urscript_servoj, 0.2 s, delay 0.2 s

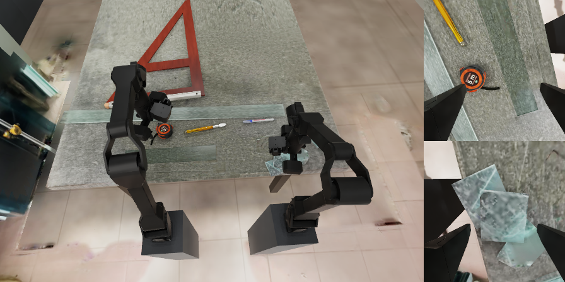R joints -3 86 50 -54 0 -84, 234 -243 45, 0 0 -100, 99 -17 0, 79. L joints 4 107 99 -86 7 114, 334 232 160, -5 -12 -99, -94 33 1, 86. Camera -116 44 848, 48 -1 -88, -6 -100 -2
servoj([-0.0547, 1.5014, 0.8673, -0.9377, -0.0011, -1.4612]) # right
rq_move(19) # right
servoj([0.0758, 1.8690, 1.7354, -1.4986, 0.1217, 1.9825]) # left
rq_move(0) # left

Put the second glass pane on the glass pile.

servoj([-0.0581, 1.5290, 0.8330, -0.8755, -0.0011, -1.4645]) # right
rq_move(18) # right
